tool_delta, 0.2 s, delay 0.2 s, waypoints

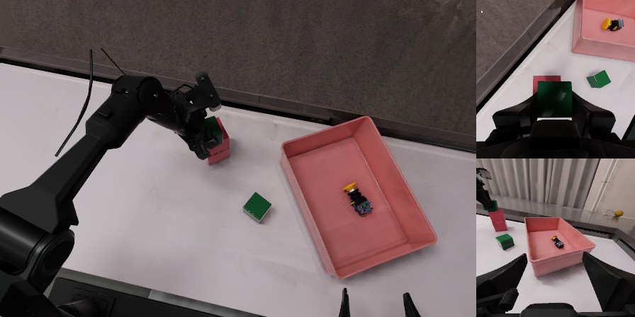R 253 605 -42, 8 22 97, 99 -13 -5, 100. L -63 608 288, 40 91 12, 40 -6 -91, 48. Camera 754, 0 94 35, 100 0 0

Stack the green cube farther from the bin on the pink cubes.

R500500500500500500500 L515489489507508500481
